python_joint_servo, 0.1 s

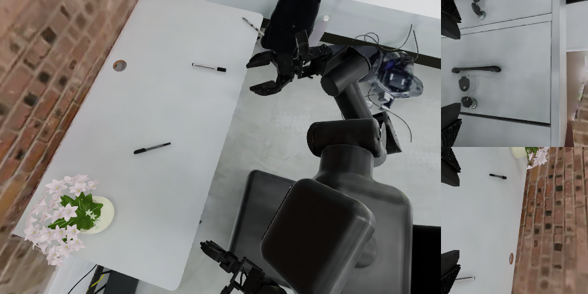R joints 38 -12 -73 -140 -40 40 61, 280 -443 144, 90 36 -26, 37 -93 -1, 82. L joints 46 9 -4 -107 90 8 -25, 277 147 -164, 94 -29 -18, 19 -2 98, 82. Camera 237 10 778, 8 -28 -96, -96 -29 0
right.servo_j([0.660, -0.211, -1.282, -2.444, -0.698, 0.703, 1.071])
right.gripper.move(0.082)
left.servo_j([0.800, 0.156, -0.074, -1.868, 1.565, 0.140, -0.433])
left.gripper.move(0.082)

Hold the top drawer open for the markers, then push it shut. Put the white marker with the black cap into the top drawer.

right.servo_j([0.580, -0.371, -1.194, -2.353, -0.764, 0.840, 0.916])
